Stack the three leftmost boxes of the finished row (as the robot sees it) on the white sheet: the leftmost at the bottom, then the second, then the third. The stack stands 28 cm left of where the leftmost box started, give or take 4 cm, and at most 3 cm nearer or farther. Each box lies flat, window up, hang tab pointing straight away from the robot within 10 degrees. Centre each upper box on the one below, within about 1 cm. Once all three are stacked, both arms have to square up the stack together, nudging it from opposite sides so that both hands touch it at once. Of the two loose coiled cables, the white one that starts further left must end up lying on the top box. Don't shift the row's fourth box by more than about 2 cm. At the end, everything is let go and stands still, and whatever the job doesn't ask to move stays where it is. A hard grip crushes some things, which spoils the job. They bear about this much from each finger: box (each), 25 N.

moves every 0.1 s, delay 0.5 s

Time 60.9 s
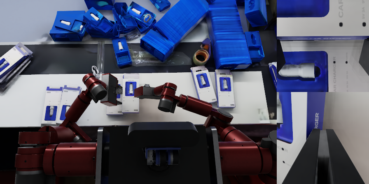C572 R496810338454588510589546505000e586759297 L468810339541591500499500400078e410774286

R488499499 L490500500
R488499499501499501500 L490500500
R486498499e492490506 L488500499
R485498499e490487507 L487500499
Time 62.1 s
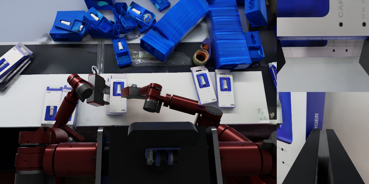C572 R479810338453588511588547505000e572749298 L451810338540591500500500400078e400774282

R496502499 L498504500
R499502499 L500504499
R499502499 L500503499
R499502499e500495505 L500502500
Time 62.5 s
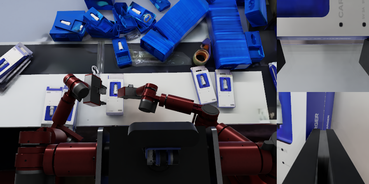C572 R474811338453588511588546505000e567745298 L447811338540591500500500400078e398775281

Re500495505
Le505501498
R501499500 L499500500e505501498
R503499500 L497500499
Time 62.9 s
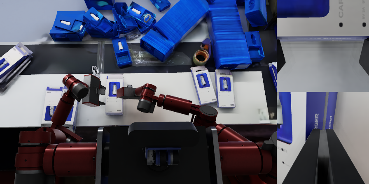C572 R473812338453588511588546506000e565744298 L446812338540591500500500400078e397775280

R505496500 L495496500
R506493500 L493493500
R504489500 L495489501
R502487501e506494510 L497487501
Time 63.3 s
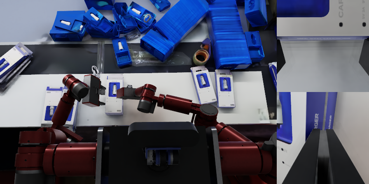C572 R473812338453588511588547506000e566743299 L446812338541591500500500400078e398775280

R501486501e505493510 L498486501
R503486502 L498486501
R502486501 L498486501
R501486501 L498486501e510499505
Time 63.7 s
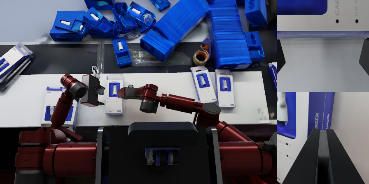C572 R475810338453588511588547506000e569744301 L444810338541591500500500400078e397775280

R500490501 L499491501e511500503
R500496501 L501497501
hold
hold
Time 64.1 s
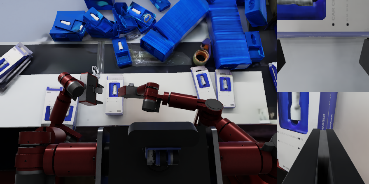C572 R476805338453588511588547506000e572743304 L443805338541591500500500400078e397774282

hold
hold
hold
hold
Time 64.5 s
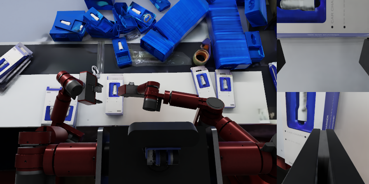C572 R476801338453588511588547506000e572742305 L443801338541591500500500400078e400773284

R504502502499499499500e502500501
R517506508e511504504
R535510516500499497500e525511508
R553515523500498495500e536515509
R567517527501498495500e547519508
R582518529502499495500e558520506
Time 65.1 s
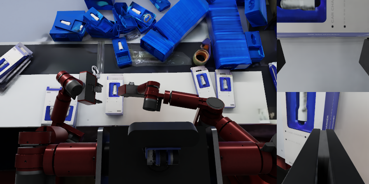C572 R476801338453588510588547506000e574742306 L443801338541591500500500400078e400773284

R594516529502499494500e564519501
R604513527503499492500e567516495
R610508523504499491500e570512489
R612502517505499490500e569508483
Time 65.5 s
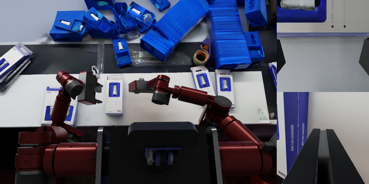C572 R494806345458590509590542509000e585747309 L443801338541591500500500400078e400773284

R610497511505499490500e565504479
R603493504505499489500e559500476
R593490500505500489500e551496476
R577489497504500491500e542494478
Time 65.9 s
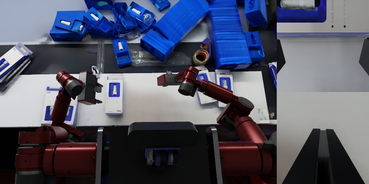C572 R529811356465593511593533513000e608754309 L443801338541591500500500400078e400773284

R556490496503499493500e530495483
R533493497502499495500e516496490
R512498498e506499496
hold
